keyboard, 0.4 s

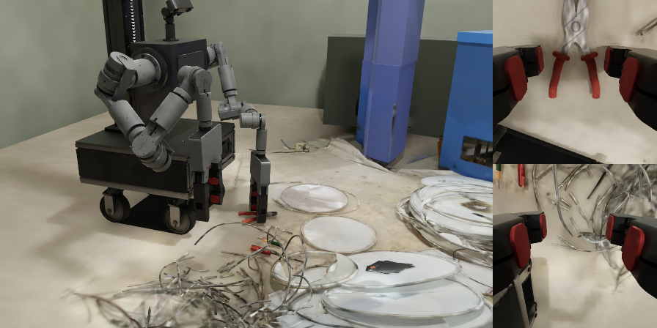R -127 674 1396, 2 100 2, -31 2 -95, 106. L 52 933 1876, -4 100 -2, 19 -2 -98, 106. Camera 952, 0 34 94, 100 0 0

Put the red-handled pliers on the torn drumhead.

L> d1 s1 x35
